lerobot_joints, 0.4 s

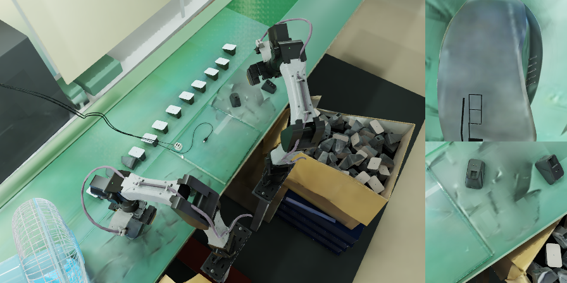R joints -45 75 98 -85 -3 -11, 195 -357 310, 36 -30 -88, -56 -83 5, 94. L joints 17 103 81 -67 -2 -88, 318 269 100, 1 5 -100, 97 24 2, 93. Camera -103 396 1167, 30 -42 -86, -82 -57 0
{"right_j1.pos": -45.3, "right_j2.pos": 75.5, "right_j3.pos": 97.7, "right_j4.pos": -84.6, "right_j5.pos": -2.7, "right_j6.pos": -11.5, "right_grip.pos": 100, "left_j1.pos": 16.5, "left_j2.pos": 102.7, "left_j3.pos": 80.5, "left_j4.pos": -66.9, "left_j5.pos": -1.9, "left_j6.pos": -87.7, "left_grip.pos": 99}

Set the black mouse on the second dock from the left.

{"right_j1.pos": -45.3, "right_j2.pos": 75.5, "right_j3.pos": 97.7, "right_j4.pos": -84.6, "right_j5.pos": -2.7, "right_j6.pos": -11.5, "right_grip.pos": 100, "left_j1.pos": 17.3, "left_j2.pos": 102.3, "left_j3.pos": 75.9, "left_j4.pos": -62.8, "left_j5.pos": 0.1, "left_j6.pos": -87.3, "left_grip.pos": 100}
